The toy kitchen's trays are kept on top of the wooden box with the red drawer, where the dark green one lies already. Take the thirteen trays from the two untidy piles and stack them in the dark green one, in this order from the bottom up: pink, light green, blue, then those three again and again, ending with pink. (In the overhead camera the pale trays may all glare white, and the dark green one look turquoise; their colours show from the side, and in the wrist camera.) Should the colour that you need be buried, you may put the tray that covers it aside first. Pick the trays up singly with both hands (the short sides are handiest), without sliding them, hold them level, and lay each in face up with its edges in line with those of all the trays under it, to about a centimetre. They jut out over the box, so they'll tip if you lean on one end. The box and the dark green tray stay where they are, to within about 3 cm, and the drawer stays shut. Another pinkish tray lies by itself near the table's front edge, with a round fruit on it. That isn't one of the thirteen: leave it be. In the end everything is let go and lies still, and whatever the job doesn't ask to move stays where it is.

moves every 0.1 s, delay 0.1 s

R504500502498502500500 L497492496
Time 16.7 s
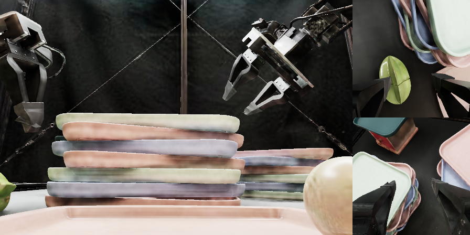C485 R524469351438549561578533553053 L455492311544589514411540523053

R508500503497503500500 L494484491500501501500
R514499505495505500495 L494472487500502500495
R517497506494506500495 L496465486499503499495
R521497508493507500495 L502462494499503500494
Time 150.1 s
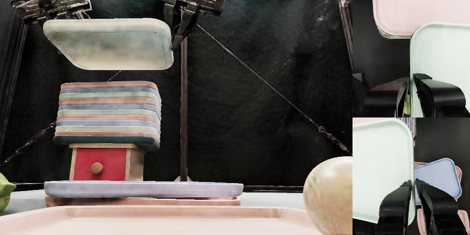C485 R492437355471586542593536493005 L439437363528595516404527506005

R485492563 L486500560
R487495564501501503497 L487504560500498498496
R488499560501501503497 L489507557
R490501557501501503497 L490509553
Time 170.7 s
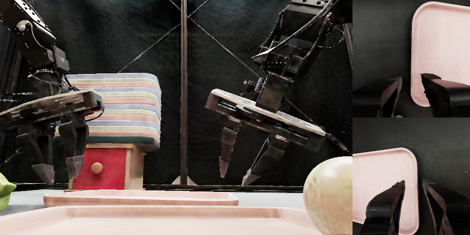C485 R518501337472579555589543484025 L459503335528596508404527512024

R497515500 L504514500
R496512500 L504512500
R495509500 L503510500
R495506500499500501493 L502508500500501499493
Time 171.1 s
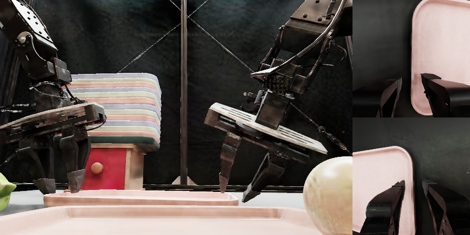C485 R517507337473578556589542484025 L461507335528596508404527512024

R495503500499500501494 L502506500500501499493
R496503500499501500489 L501503501500500500488
R496501500499501500492 L500502501500499500492
R497502499499501500495 L499502500
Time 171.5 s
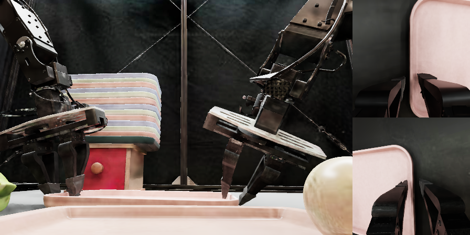C485 R517508337473578556589542484014 L461509335529595508405528513014

R497501500 L499501500
R497500500
R498500499 L499502500
R499500499500500500489 L499502500500500501489
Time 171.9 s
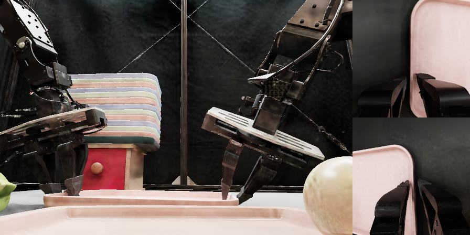C485 R517508338473578556589542483011 L462509335529595508405528513012

R498500499500500501489 L499501500500500500489
hold
hold
L498501500
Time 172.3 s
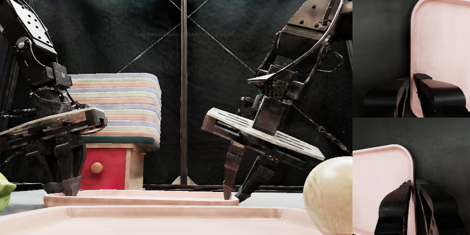C485 R517508337473579556589542484005 L461509335529595508405528513005

R499494500 L499495500
R499488500 L499489500
R498475500 L498477501
R497462502 L499466502
R496450503500500501496 L497455502499498500496
